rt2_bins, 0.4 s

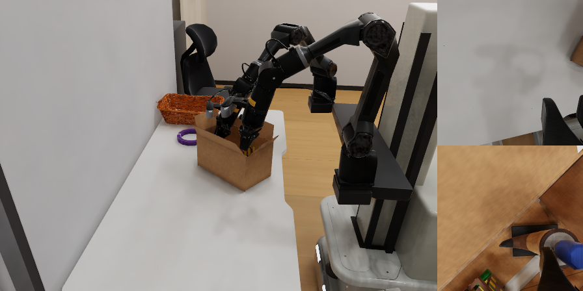R 408 5 121, 42 5 -90, 15 -99 1, 32. L 297 282 256, 25 -6 -97, -22 -98 0, 23. Camera 276 1183 758, 9 -87 -49, -99 -11 0

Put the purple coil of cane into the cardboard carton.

0 145 94 181 131 132 72 174 128 128 128 128 128 128 195
